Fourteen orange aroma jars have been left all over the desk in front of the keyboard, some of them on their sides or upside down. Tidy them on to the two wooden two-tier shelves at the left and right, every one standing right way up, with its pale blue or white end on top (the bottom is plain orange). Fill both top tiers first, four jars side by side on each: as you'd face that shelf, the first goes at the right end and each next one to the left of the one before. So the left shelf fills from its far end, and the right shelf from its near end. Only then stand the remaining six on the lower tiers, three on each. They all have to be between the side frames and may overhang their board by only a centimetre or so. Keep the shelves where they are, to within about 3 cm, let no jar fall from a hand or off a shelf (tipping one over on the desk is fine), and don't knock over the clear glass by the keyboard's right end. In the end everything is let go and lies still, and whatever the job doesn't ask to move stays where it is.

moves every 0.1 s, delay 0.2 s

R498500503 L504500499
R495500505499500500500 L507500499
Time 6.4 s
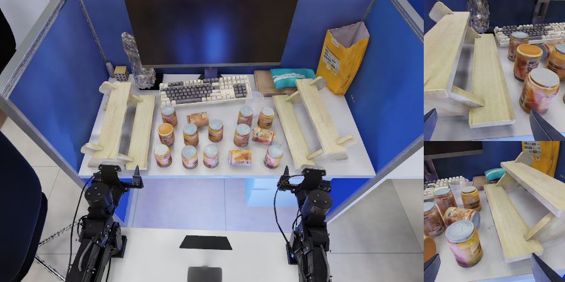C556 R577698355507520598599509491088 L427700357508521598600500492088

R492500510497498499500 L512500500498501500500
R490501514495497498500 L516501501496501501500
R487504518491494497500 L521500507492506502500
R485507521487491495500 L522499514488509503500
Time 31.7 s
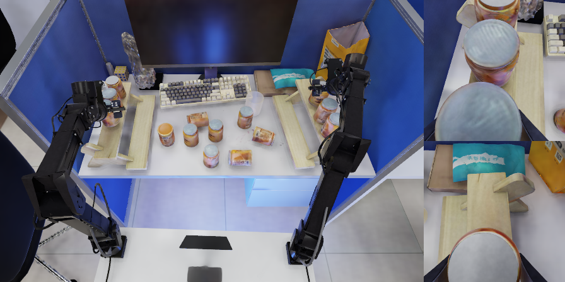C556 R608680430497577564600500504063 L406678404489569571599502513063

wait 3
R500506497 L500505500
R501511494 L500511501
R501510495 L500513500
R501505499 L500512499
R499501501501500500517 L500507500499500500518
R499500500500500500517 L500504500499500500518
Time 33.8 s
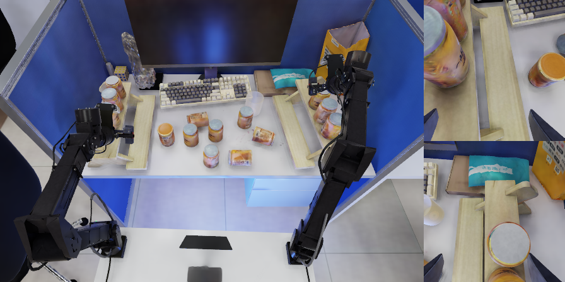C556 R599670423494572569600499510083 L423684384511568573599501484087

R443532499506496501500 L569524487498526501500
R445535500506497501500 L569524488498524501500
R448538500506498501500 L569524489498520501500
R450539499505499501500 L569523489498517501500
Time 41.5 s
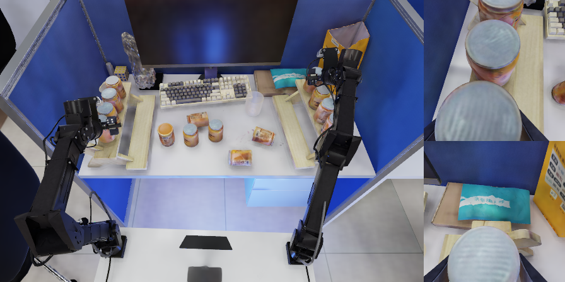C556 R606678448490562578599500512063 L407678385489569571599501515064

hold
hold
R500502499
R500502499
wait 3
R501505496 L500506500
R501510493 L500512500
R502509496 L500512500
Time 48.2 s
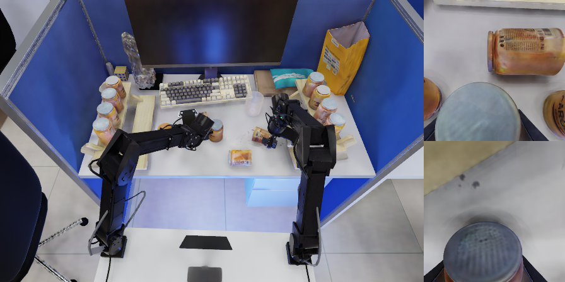C556 R560726406488598517462511408063 L480715405484569570598502519064

L502499501
L502498501
R501490503502498498490 L501490502501499499490
R502481504502497495490 L500482502
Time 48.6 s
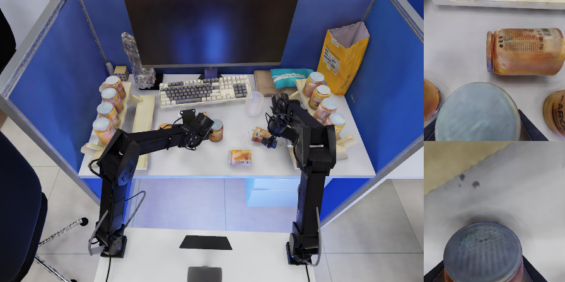C556 R560726406488598517462511408064 L480715405485570570598502519064

R507468514505491486490 L494467505501495499490
R511459522508486478490 L490455508501493498490
R515460526510481470490 L484452515502490498490
R518467525509478465490 L480459518502489499490
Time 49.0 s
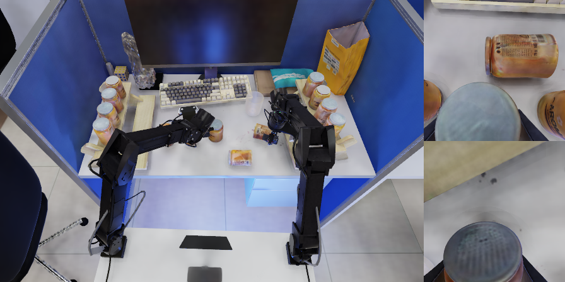C556 R562719409498598519469518407064 L480710407485571568598502520064

R520471525509477462490 L474470523502487500490
R521471527511477461490 L469478528502485501490
R522470529513477461490 L458485532502482502490
R521467529514477461490 L450487533502481503490
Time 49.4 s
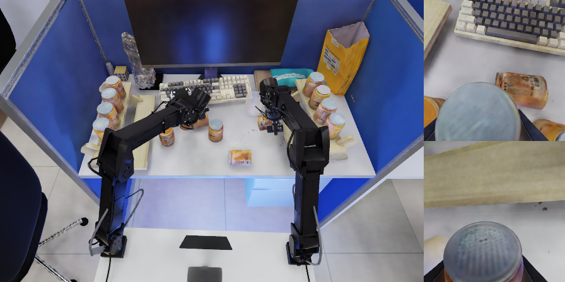C556 R566710418529590533507532406064 L475696415479571567595497532064

R521464531515478461490 L443493530501481504490
R521464532516478461490 L439496526501481504490
R522469531516480464490 L437499522501483504490
R522470531516482466490 L436500520501484504490
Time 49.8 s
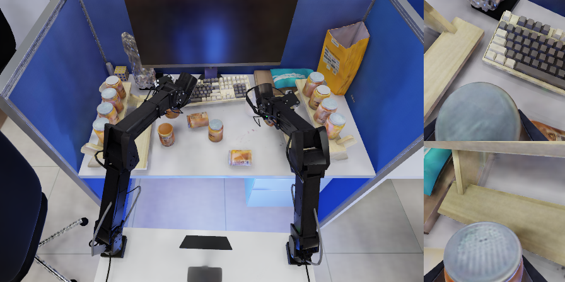C556 R572706426550566556552529419064 L457695428465571561586498552064

R526473531515484469490 L442500517502487504490
R527478532515485470490 L449502514502489504490
R521488525512488477490 L464502510502493503490
R514492519510490483490 L476502508502495503490
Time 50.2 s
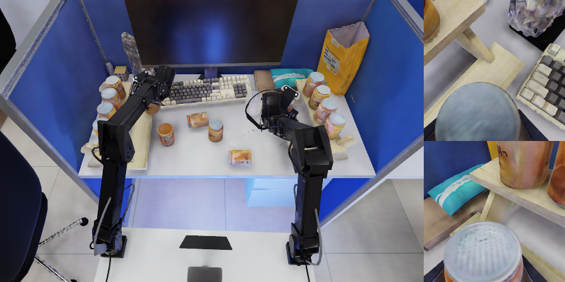C556 R581704436553537576579512440064 L435698435453571552575500567064

R507488513509494490490 L489500505502497503490
R501490508508495494490 L494501502502498502490
R500488504506498497490 L496496501503498502490
R499487503505499499490 L497493501503498502490
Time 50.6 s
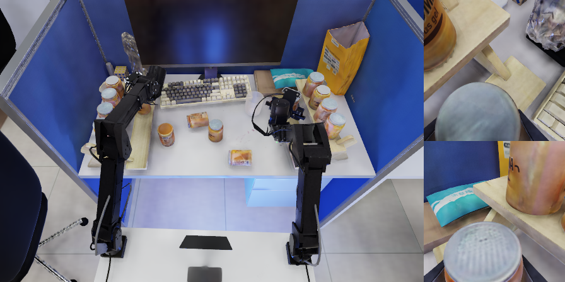C556 R587706441549523584586500449064 L427702437450571549571501570064

R499488503505499499490 L497490501503498502490
R499488503505499500490 L496490501503499502490
R499487502505499500490 L496490500502499502490
R499488502504500500490 L497490500502499502490
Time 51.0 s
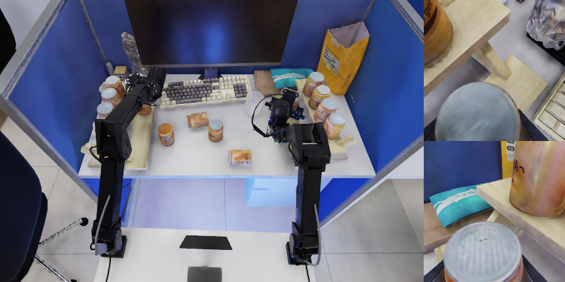C556 R587707442549521585587499450064 L427703438450571549571501570064

R499488502504500500490 L497490500502498502490
R500489502504500500490 L497492500502499502490
R501491501503500500490 L498495499
R500493501
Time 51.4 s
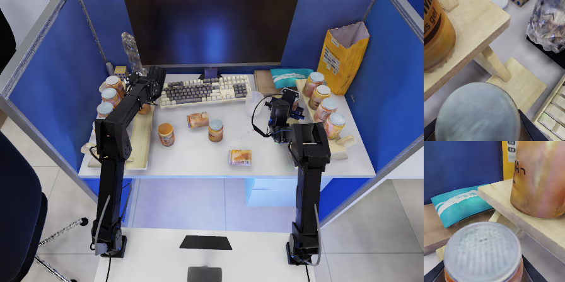C556 R587706442548520585587500451064 L427701438449570550571501571064

R500495501
R500497500
hold
hold
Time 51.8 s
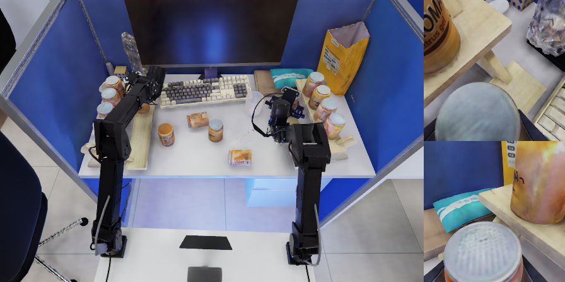C556 R586704442548518586587501451064 L426700438448569550571501571064

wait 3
R500505500 L501505500
R500508500 L502510499
R500510500 L502511499
R500513500 L502509500
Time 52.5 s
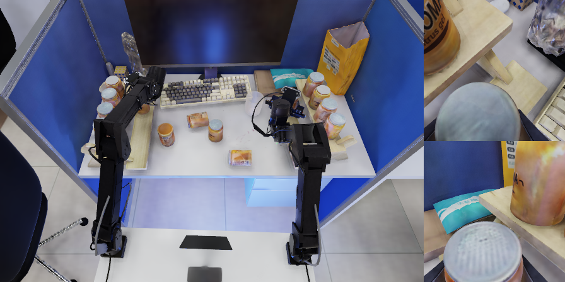C556 R586703442548518586587501451064 L426701437448569550570501571064

R500512499498500500517 L501503501500500499518
R500508499499500500517 L501502500500500499518
R499506499499500500514 L501502499499500499515
R499511498497500500500 L503505499
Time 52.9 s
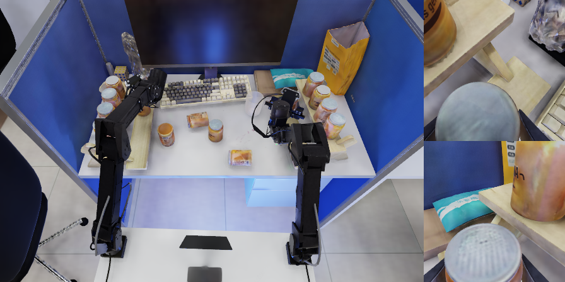C556 R586705442548517586587502451072 L426703437447568551570501571072

R497511492496500500500 L509504492498503499500
R494509487496501500500 L514502486498505499500
R489504477497501500500 L525498475500510499500
R483502469 L533496466502515499500
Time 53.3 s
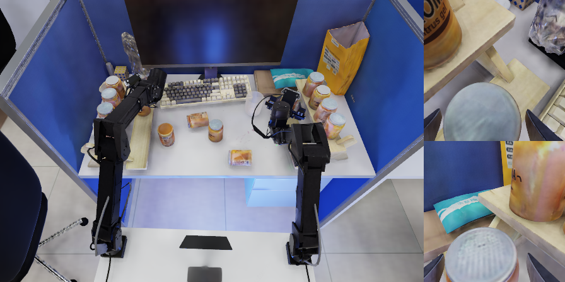C556 R586705441548517586587502451079 L427702436447568551571502571080

R481503464 L536499463505523500507
R481504463 L535501464507530500507
R486502472 L530501470508536500505
R491501480 L525500474509539501500
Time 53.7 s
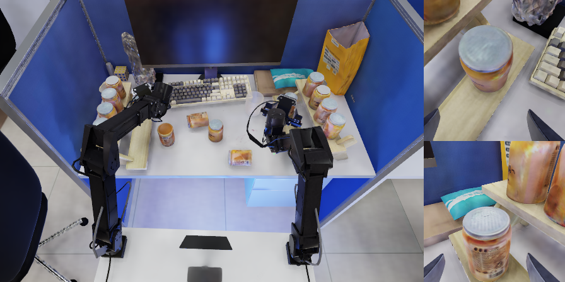C556 R579703429548517586587501451079 L438700421459565564584501554085

R495502487 L524501475510541501500
R499505491 L524503474510542502500
R500507495 L523506473509538502500
R501508497497501500500 L523509471507534502500
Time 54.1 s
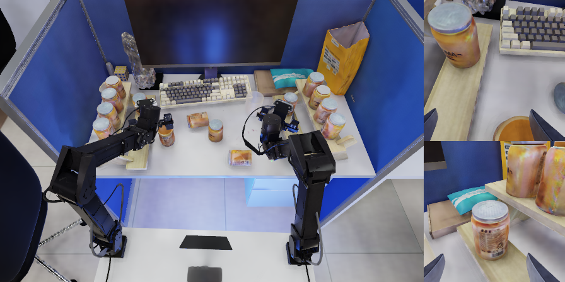C556 R575701423548516586587501452079 L444700410487558581599498516088

R501508497 L520514472505524501500
R501508497497501500500 L517517474503517500500
R500509498497500500500 L513514483501510499500
R500508498 L510509490501507499500
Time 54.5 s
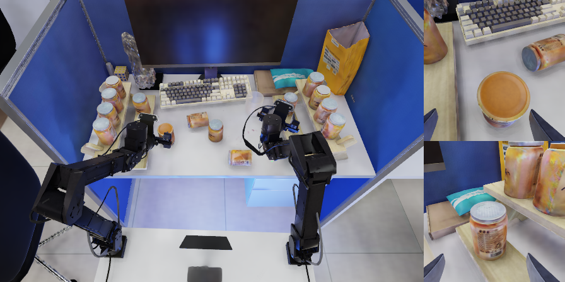C556 R576701422548516586587502451079 L449704397519550585597502477088

R500505499 L508505495500505499500
R500504500 L507504497499504499500
R500503500 L507503498499504498500
L507503498499504498500
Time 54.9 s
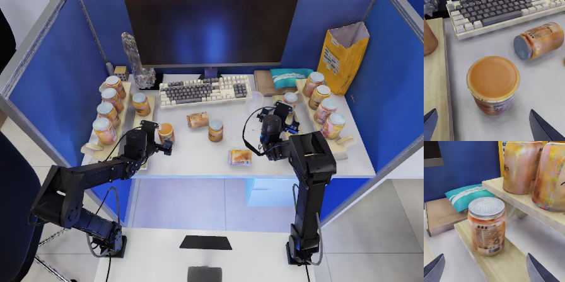C556 R576702422549518586587501451079 L451707394523548585596503473088

L507503498499504498500
L506504498499503498500
L504504499
L503503499
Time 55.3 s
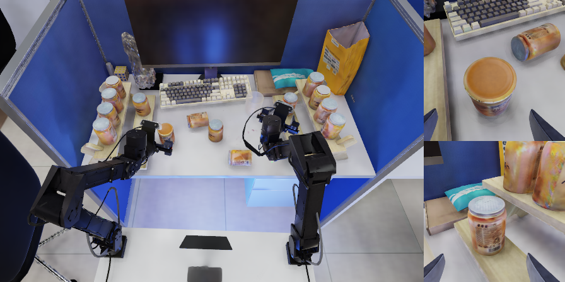C556 R576702422548518586587500451079 L451706394524548584596502471088

L502502499
hold
hold
hold
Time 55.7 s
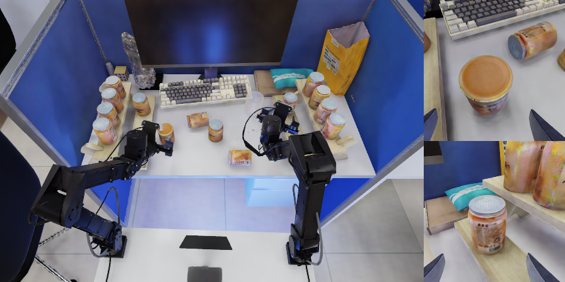C556 R576703422548518586587500451079 L452707393526548584595502470088

hold
R495497497500500500508 L503505509
R491496494500500501508 L505510517
R483491489501500504500 L507511524
R479486484502500506500 L508510527
R472484480504499512500 L506508523
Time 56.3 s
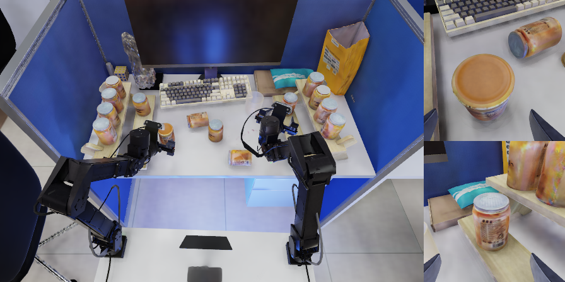C556 R573702420547519586588501452087 L454711397526550583595501469088

R469484477506498518500 L504505518
R470485478508496525500 L502501511501500500489
R473487480509495529500 L501499507501500500489
R474489483509493532500 L500498504501500500460
